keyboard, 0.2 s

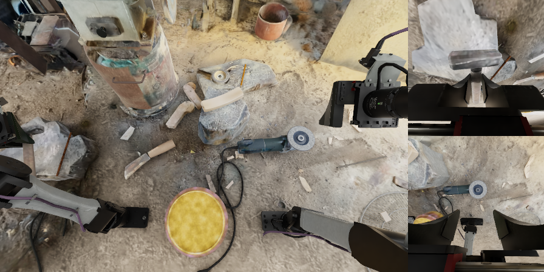R 353 410 197, 0 89 46, 100 1 -1, 87. L -640 576 195, -1 97 23, 92 -8 38, 26. Camera 704, -1 94 35, 100 1 0

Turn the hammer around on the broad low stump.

L> d3 f7 w4 e7 x12
